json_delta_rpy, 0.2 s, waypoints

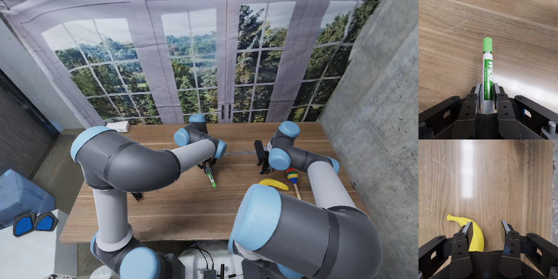R 395 -256 130, 0 20 -98, 100 0 0, 40. L 432 5 70, -48 -15 -86, -30 95 0, 16. Camera -79 24 956, 63 -3 -78, -6 -100 -1

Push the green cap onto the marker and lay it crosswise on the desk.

{"right": {"position": {"x": -6.6, "y": -74.6, "z": 20.6}, "rotation": {"roll": -0.1, "pitch": 0.1, "yaw": -0.1}}, "left": {"position": {"x": 7.1, "y": -17.9, "z": -2.0}, "rotation": {"roll": 0.0, "pitch": 0.0, "yaw": -26.5}, "grip": 0.00}}
